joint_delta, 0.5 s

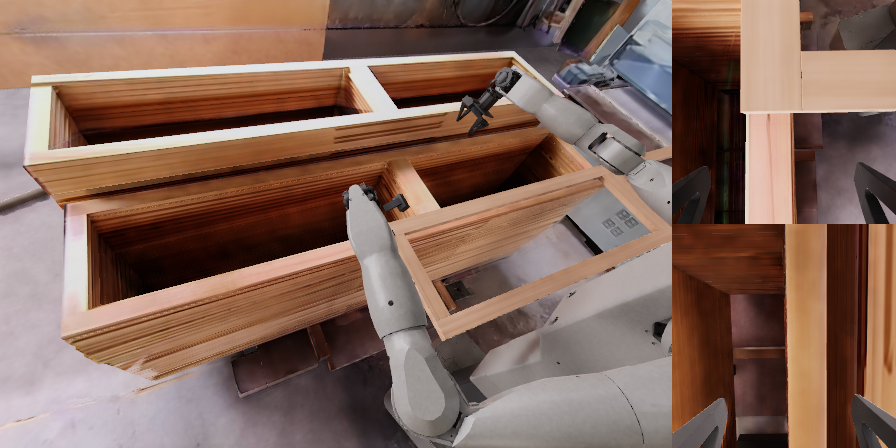R joints -66 -46 57 50 1 -17 84, 757 -442 1020, 11 33 -94, 94 -34 -1, 76. L joints 55 47 -56 -82 7 7 89, 620 202 1004, -18 -49 -85, -94 35 -1, 89. Torso joints -275. Base. Camera 402 744 1775, 32 -48 -82, -65 -74 17

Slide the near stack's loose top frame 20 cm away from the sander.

R500500500500500500500501 L500500500500500500500499 B522504510
